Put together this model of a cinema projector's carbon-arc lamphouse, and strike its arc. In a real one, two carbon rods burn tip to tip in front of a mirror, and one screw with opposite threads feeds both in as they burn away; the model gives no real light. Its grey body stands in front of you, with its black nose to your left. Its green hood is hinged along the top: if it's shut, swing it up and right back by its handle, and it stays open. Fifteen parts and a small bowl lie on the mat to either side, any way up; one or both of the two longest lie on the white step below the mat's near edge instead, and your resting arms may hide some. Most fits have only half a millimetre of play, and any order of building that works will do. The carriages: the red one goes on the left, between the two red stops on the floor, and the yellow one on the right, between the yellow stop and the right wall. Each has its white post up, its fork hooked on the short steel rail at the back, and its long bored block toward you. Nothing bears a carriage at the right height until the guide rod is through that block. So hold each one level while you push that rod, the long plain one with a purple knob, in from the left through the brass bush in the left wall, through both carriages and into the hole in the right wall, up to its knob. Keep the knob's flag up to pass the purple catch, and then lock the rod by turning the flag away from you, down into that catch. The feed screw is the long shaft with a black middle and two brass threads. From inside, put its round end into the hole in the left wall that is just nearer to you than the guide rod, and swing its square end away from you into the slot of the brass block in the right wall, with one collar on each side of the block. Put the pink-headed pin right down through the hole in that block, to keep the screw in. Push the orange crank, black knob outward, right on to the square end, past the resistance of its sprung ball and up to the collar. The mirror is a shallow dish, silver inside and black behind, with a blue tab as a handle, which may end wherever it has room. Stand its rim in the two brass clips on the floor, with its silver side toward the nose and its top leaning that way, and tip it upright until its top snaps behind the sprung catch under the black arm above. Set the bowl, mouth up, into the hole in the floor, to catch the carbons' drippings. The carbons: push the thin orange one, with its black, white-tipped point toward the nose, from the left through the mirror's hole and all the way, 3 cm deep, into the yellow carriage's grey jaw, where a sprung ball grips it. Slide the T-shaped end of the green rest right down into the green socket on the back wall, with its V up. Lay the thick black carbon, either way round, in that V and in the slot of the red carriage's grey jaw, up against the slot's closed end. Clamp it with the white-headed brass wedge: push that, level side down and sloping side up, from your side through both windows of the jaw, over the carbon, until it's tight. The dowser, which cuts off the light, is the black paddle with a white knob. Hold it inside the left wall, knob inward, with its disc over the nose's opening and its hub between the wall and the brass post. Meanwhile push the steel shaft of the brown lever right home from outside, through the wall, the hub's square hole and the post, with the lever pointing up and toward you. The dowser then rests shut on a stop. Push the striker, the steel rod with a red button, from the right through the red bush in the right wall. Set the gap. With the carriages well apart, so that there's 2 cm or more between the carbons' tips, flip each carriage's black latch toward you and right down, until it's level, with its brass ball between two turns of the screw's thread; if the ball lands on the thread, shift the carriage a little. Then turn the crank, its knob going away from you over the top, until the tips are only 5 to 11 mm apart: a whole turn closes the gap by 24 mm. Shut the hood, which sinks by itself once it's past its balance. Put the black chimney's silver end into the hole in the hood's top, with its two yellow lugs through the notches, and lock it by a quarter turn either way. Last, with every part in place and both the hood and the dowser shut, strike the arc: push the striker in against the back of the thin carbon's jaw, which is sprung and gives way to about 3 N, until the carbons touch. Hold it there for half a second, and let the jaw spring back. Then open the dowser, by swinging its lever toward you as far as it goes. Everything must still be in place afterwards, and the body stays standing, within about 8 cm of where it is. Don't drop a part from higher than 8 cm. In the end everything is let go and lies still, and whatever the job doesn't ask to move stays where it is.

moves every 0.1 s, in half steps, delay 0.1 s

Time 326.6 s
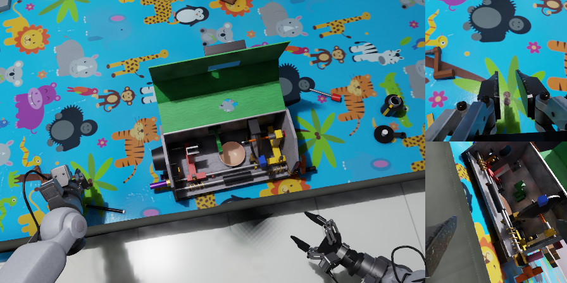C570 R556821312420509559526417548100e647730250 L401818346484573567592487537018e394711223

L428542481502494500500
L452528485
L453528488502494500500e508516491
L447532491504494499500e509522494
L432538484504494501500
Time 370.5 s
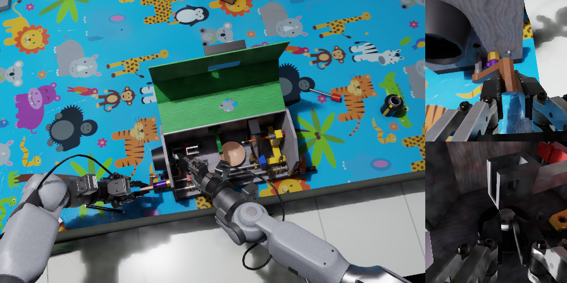C570 R475812356435538565511590459016e596762255 L455820334568570521519511402015e402722238

hold
hold
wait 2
L506498501502500500490
L510498502504498501490
L512498500
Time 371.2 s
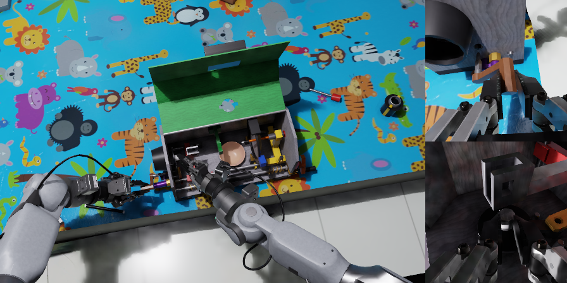C570 R475813356435538565511590458016e596762256 L456819335568570523520512403015e402722238

L511500496
L513500498
L512500500
L513502498
L514502500
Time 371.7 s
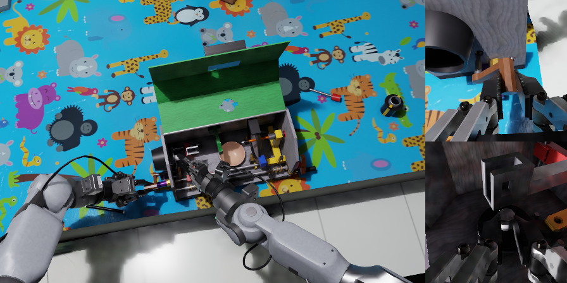C570 R475813356435538565511590458016e596762256 L459819335567570523520513403015e402722237

L514502498
L514502498
L516502499
L516502499
L516500499
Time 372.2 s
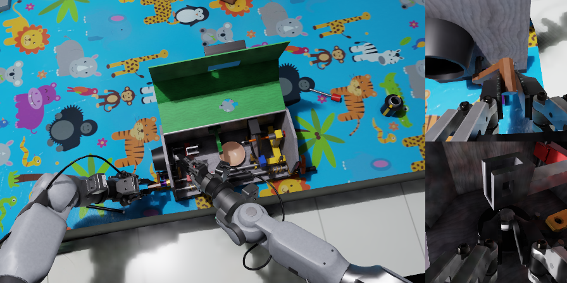C570 R475812356435538565511590459016e596762256 L461820336567570523520512403015e402722238

L516500501
L518500501502500500490
L518500501
L516500501
L514500500
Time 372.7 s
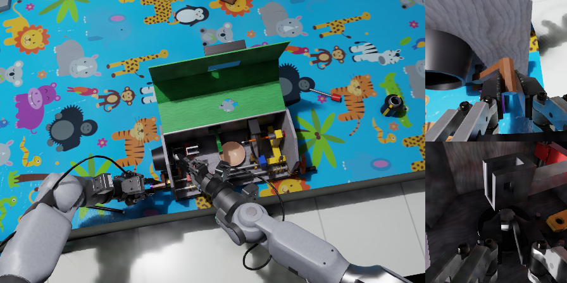C570 R475812356435538566511590459016e596762256 L464820336567570524520513403015e403723238

L516500501
L516500503
L516500503
L516500503
L512500500
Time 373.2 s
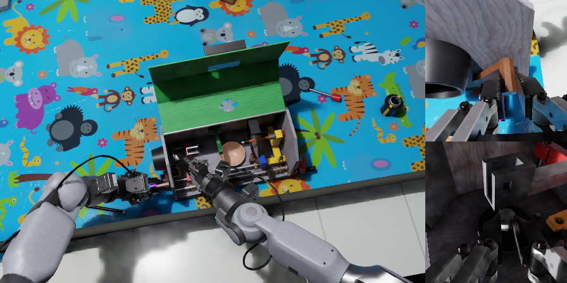C570 R475813356435538565511590459016e596762256 L467820337567570523520513403015e403723238

L506500499
L504498501
L504500501
L504500499
L504500499
L504500501
L504500501
L504500499
L504500499
L504500501
L504500501
L504500499
L504500499
L504500501
L504500501
L504500499
L504500499
L504500501
L504500501
L504500499
L504500499
L504500501
L504500499
L504500499
R500500500500500500514 L504500501500500500514
R500500500500500500509 L504500499500500500509
R500500500500500500506 L504500499500500500506
hold
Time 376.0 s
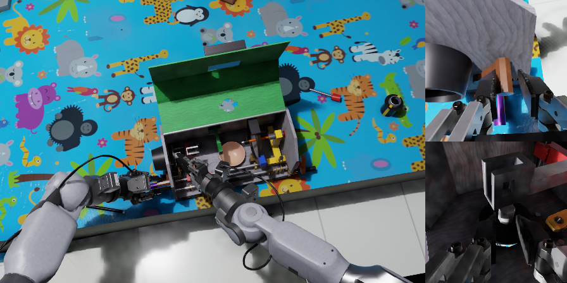C570 R475813356435538565511590459024e596762256 L468820337567570524520513403023e403723238

hold
hold
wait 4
R519490483 L481480491
R537478464 L462460483
R552480456502500500500 L444460484500502502500
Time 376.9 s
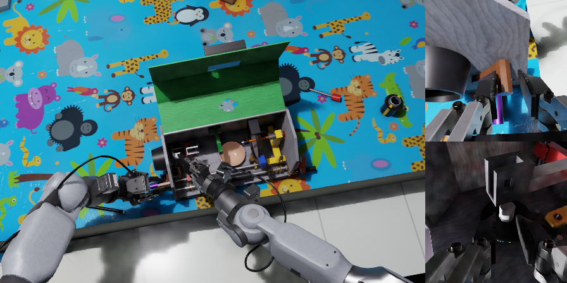C570 R478811353435538565511590458024e601761253 L464817335567571523520512403023e402722237

R554480457506498499500 L441468488499506506500
R561496466513496494540 L437492491498510512500
R565506475517496493540 L430516496497512518500
R565516475516494491540 L430528494493512517500
R566518473516494491540 L432528494493512517500
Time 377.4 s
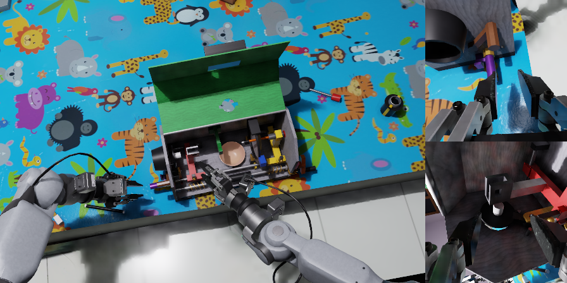C570 R494810345434533567517594470066e615757246 L449817330561578514509510401023e399717237

R565516475518494491534e542482467 L430528496495512517500
R566520473518494491521e538480466 L430528494495512517500
R545516486509498494507 L454518498496508511500
R549516486510498492500 L454518498496508511500
R556510483517496493500 L442526494495512515500
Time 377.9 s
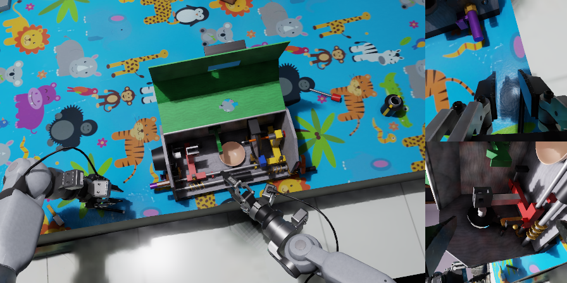C570 R507813341433529568523596483100e624752241 L436823328552585505499507400023e401716242

R575522479518494489500 L430530494493512519500
R549520486510496492500 L454516498496506511500
R547516486509498494500 L456516498496508511500
R554510481517496493500 L441526492493512515500
R575524477518496489500 L432528494493512517500
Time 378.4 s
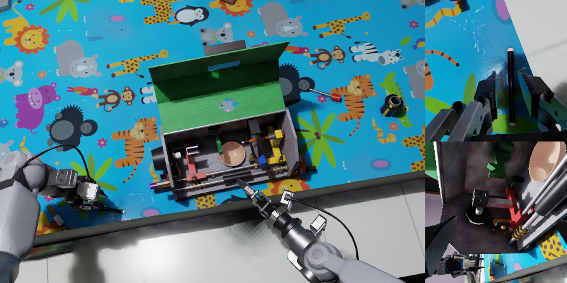C570 R521815336431522569530595499100e632747239 L421830325539592495487500401023e403717249

R551520487510498492500e513490482 L452516498496506511500
R549518486510498492500e511490482 L480504500
R558512484516496493500 L496500501
R575522479518494489500
R551518487512498492500
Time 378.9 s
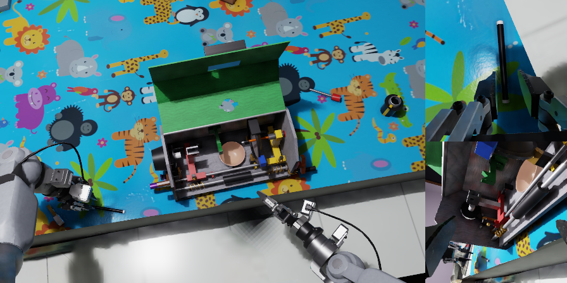C570 R536818331430517569536592514100e636744236 L415832325534594492484497401023e405717252

R549518488512498492500
R556512481516494493500
R573522480516496489500
R553518487512498492500e502496486
R539514489509498494500e498502487
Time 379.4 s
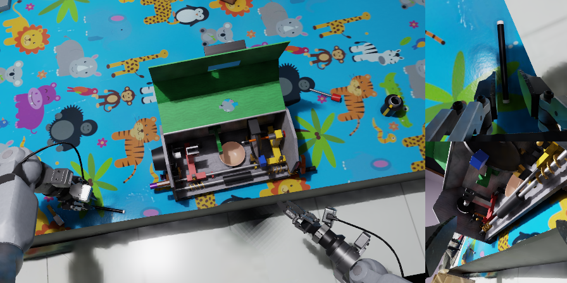C570 R549822327428514568541587526100e639741234 L415832325534594492484497401023e405717253

R536510490509498495500
R538512492509498495500 Le495488503
R532510493507500495500 Le495488505
R525508496505500495500 L494498497
R517506493505498497500 L496498499
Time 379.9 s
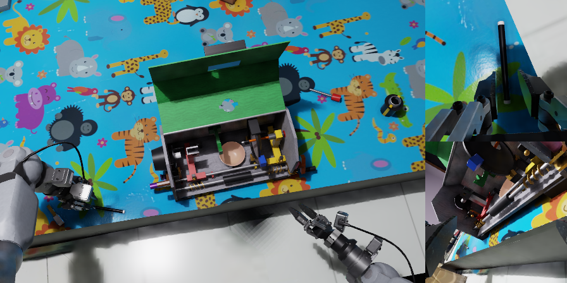C570 R555823325427511568543584532100e639741233 L415832325534594492484497401023e405716253

R519506495
R519504497505500497500
R517502497505500497500
R517506495505498497500
R511504498
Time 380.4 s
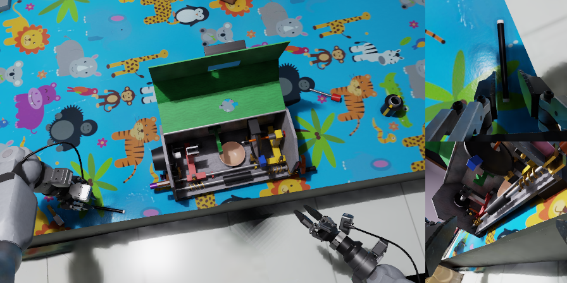C570 R559824323427510567544582536100e639741233 L415832325534594492484497401023e405716253

R508502501
R501498504
R499498504
R499498504
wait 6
L511522498
L519538497
L520538491
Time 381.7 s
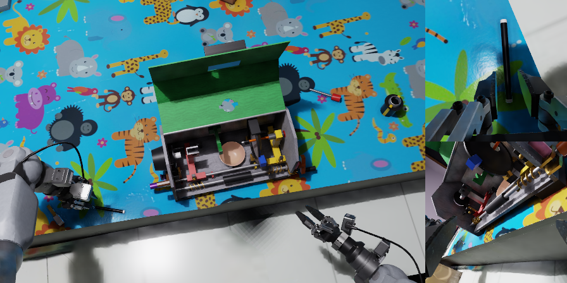C570 R560824324427510567545582537100e639741233 L417835326534594493484498401023e406717254

L512534490
L507530493
L510528492
L507520493
L505518493
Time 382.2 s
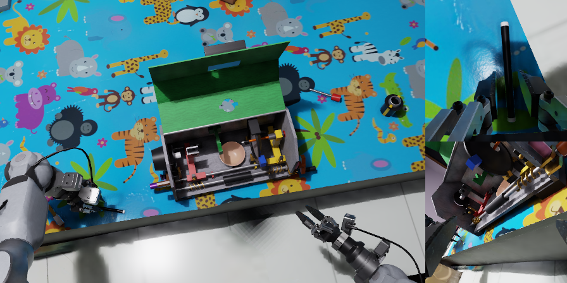C570 R560824324427510567545582537100e639741233 L419840325534594492484498401023e408720256

L505518493
L507518493
L507518493
L505518495
L503516492
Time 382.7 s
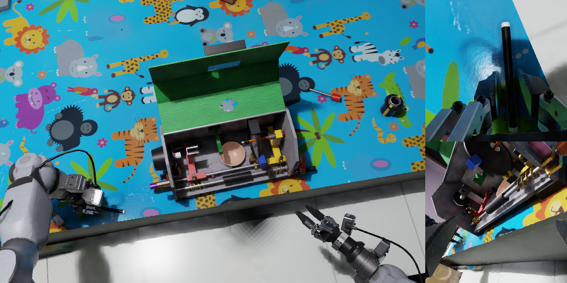C570 R560824324427510567545582537100e639741233 L420844325534594492484498401023e410721256

L501510494
L501506494
L501504496
L501504496
L501504496
L503504496
L503504496
L501502496
L501502496
L501502496
L501502496
L501502496
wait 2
L500502498500502500477
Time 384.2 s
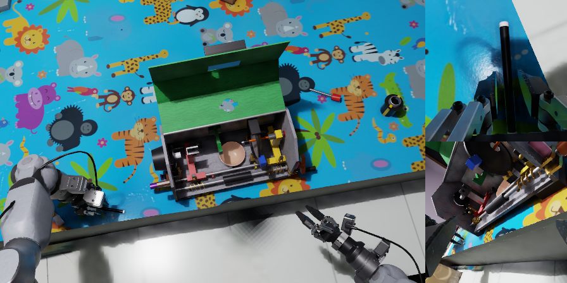C570 R560824324427510567545582537100e639741233 L421845324534594492484498401023e411722257

L500502498500502500477
L500500498500500500487
L500500500500500500491
L502500500500500500491
L502500500500500500491
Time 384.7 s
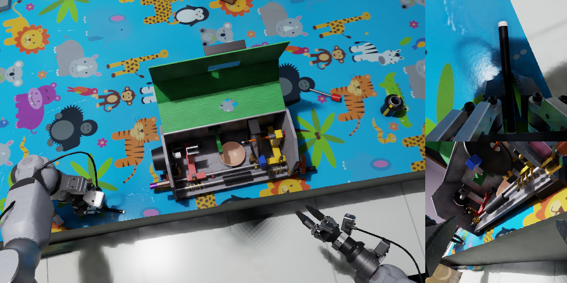C570 R560824324427510567545582537100e639741233 L421845324534594492483497401009e409721255

hold
L500500500
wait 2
L500472500
L500444500
L521428508506498499491
L546426516511498498491
L581428510515498497491
L598428511519494497491
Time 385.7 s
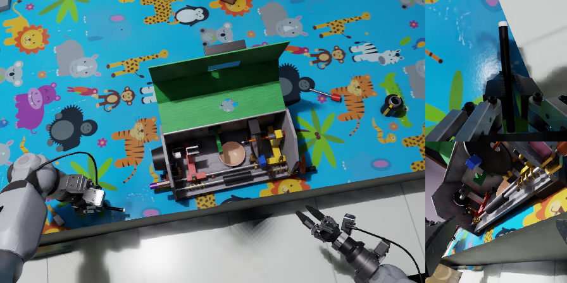C570 R560824324427510567545582537100e639741233 L426831324533594498488502401009e401714246

L607428503519496497491
L610430499519496497491
L609428501518494499491
L606430498518494499491
L608428501519496497491
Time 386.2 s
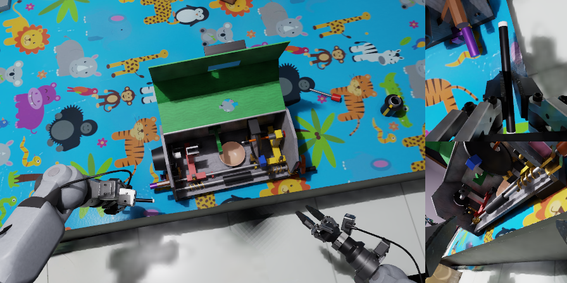C570 R560824324427510567545582537100e639741233 L451814325532593516496518402009e395708235

L604428498518496499491e496504475
L604428500520494500491e501510484
L606428500519494497491
L604428498518494499491
L605428502520494500491
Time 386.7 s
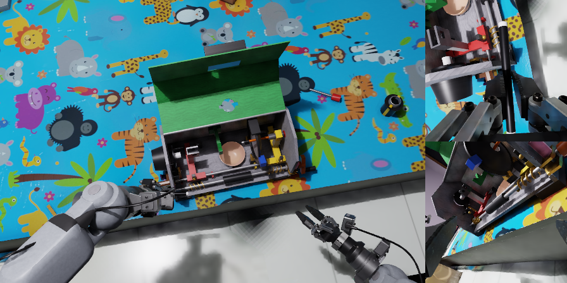C570 R560824324427510567545582537100e639741233 L474798326528590533504534406009e395710232

L595450517519496497491
L577474534517496497491
L558486541514494500491
L543506546512494500491
L528522558513494498491e535550522
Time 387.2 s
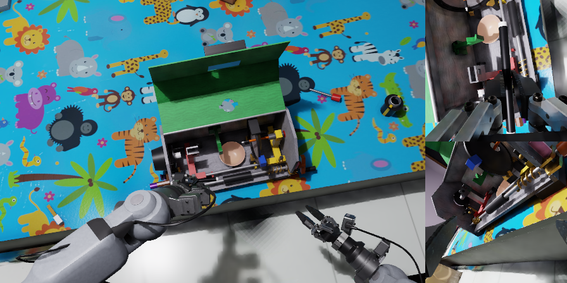C570 R560824324427510567545582537100e639741233 L490790333527584547508546412009e400717238

L513536563510494500491e537550521
L507524540506496499491
L506522544506494501491
L512526559510494502491
L516532562510494500491
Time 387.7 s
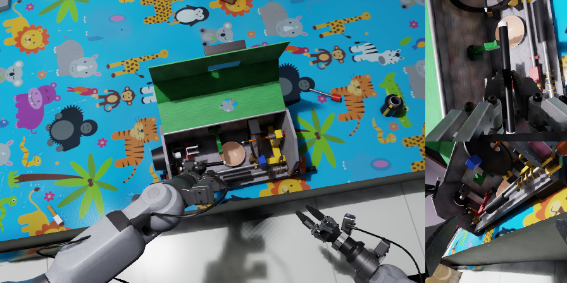C570 R560824324427510567545582537100e639741233 L495796346525580555511554417009e407726243

L506526538506496499491
L503522531504496501491
L504518535506496501491e530532505
L509518532506496501491e530534501
L504516525
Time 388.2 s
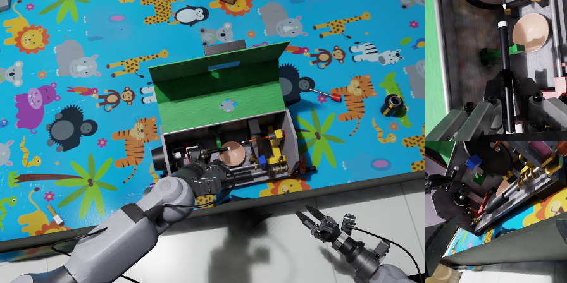C570 R560824324427510567545582537100e639741233 L497802357522576561514560421009e414733247

L502510523502498498491
L500506522
L501506518504498501491
L503506517e519520495
L503508515502498500491e519522493
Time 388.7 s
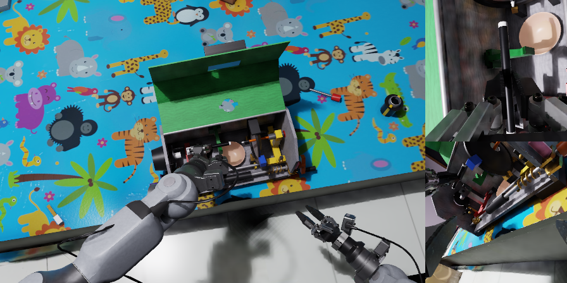C570 R560824324427510567545582537100e639741233 L498804361521574563514562423009e417736248

L502508514
L500502512
L499498508
L499496506e505506495
L499496506e505506495
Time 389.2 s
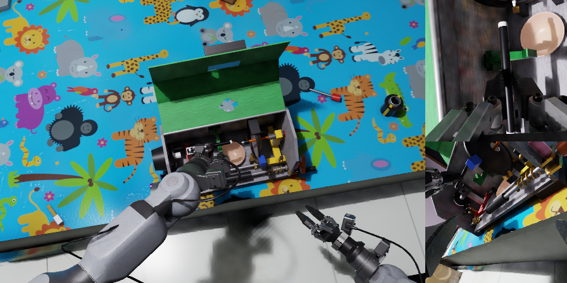C570 R560824324427510567545582537100e639741233 L498805363521574564515562423009e420739247

hold
hold
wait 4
L500506500
L500512498502500498491
L500512498
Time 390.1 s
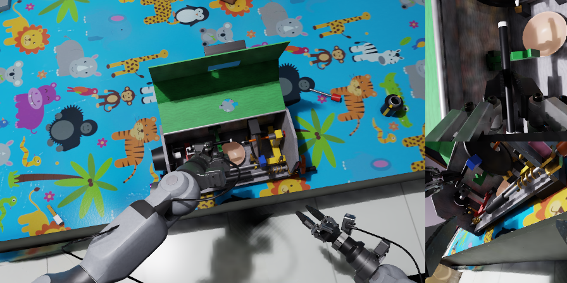C570 R560824324427510567545582537100e639741233 L499806364521573565516563424009e421740246

L498514498
L498512500e512516488
L500512500e515518484
L500514498
L498514500
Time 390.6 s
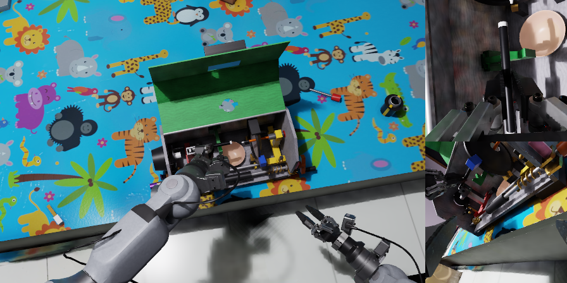C570 R560824324427510567545582537100e639741233 L499809363522573564516563424009e423743244

L498512500
L500512500
L500514500e514516488
L500512498e517518485
L498514498
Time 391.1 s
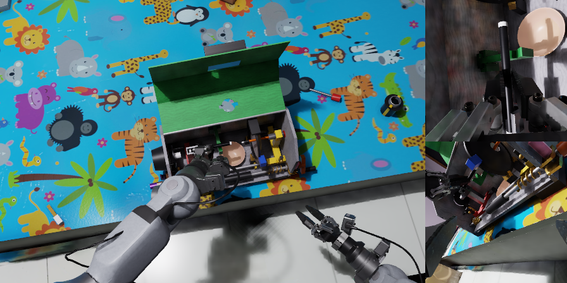C570 R560824324427510567545582537100e639741233 L498812363521573565516563424009e425745243

L498514500
L498512500
L494506497
L491504496e505510483
L489502496e507512481
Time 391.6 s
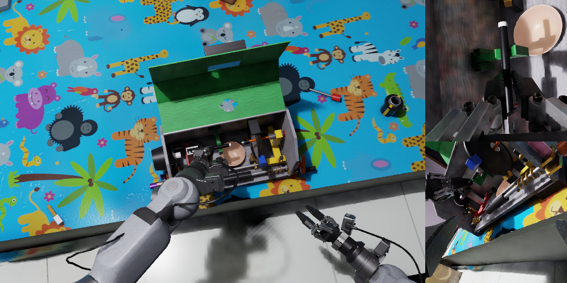C570 R560824324427510567545582537100e639741233 L497814363521573565515563424010e426746241

L496500497
hold
hold
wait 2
L502498500500500500514
L500500500500500500509
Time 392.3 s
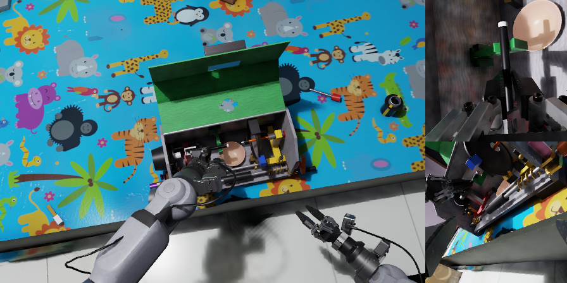C570 R560824324427510567545582537100e639741233 L497814363521573565516563424010e427748239

L500500500500500500506
hold
hold
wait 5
L493478481
L489456459
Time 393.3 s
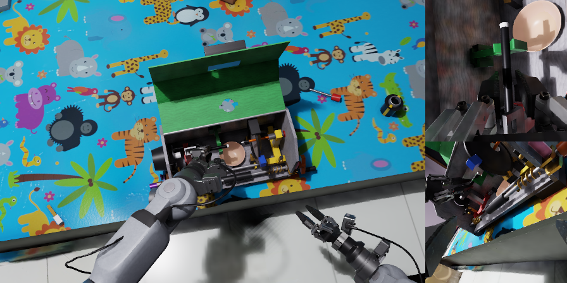C570 R560824324427510567545582537100e639741233 L496814362521573564516562424018e426748238

L485456445501496496500
L484464438503490492500
L490484456501494494500e501514439
L490500452502488490522e518524422
L481506444507476485522
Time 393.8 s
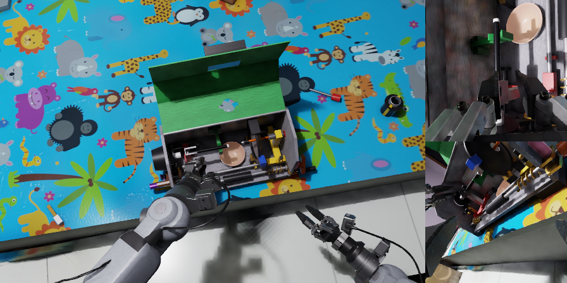C570 R560824324427510567545582537100e639741233 L492805350520571568524564427024e422747223

L483516434504478487515
L482516432502478488500
L477512433504474487500e542514392
L483514436502478486500e549512393
L481516434502478486500
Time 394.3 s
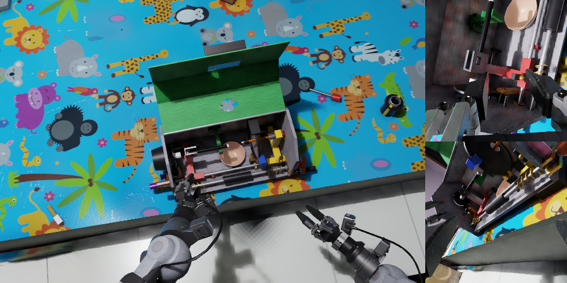C570 R560824324427510567545582537100e639741233 L487808336513566574544563436039e428750202

L473510434504474487500
L481516436502478486500
L478516439505476485500e561488405
L466516439505472485500e575484399
L471520446502478488500
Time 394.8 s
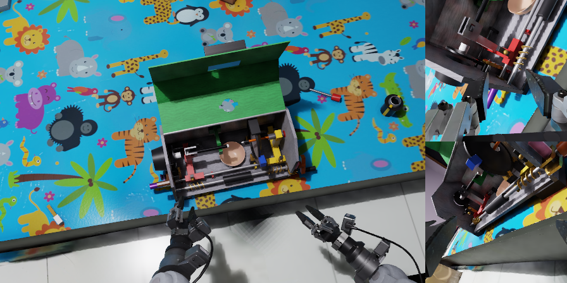C570 R560824324427510567545582537100e639741233 L481810321505560580564560452039e439749180

L454518472504478489500
L435520487504474487500
L435526487502478488500
L437526489504478489500
L429526489504474487500e544502481
